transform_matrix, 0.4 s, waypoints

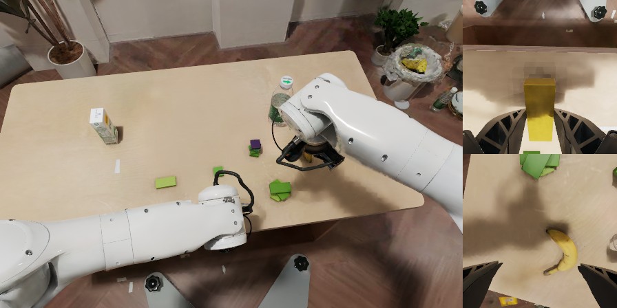R 505 -239 146, 16 -30 -94, 88 48 0, 79. L 414 13 27, 34 2 -94, -6 100 0, 26. Camera 175 13 772, 47 -6 -88, -11 -99 1
right matrix: -0.455 0.876 0.163 0.505 0.823 0.483 -0.300 -0.239 -0.341 -0.002 -0.940 0.146; gripper: 0.079
left matrix: -0.938 -0.063 0.341 0.414 -0.059 0.998 0.021 0.013 -0.341 0.000 -0.940 0.027; gripper: 0.026

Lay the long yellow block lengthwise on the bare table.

right matrix: -0.454 0.876 0.164 0.505 0.823 0.483 -0.300 -0.239 -0.342 -0.002 -0.940 0.146
left matrix: -0.939 -0.063 0.339 0.414 -0.059 0.998 0.022 0.013 -0.339 0.001 -0.941 0.018; gripper: 0.015
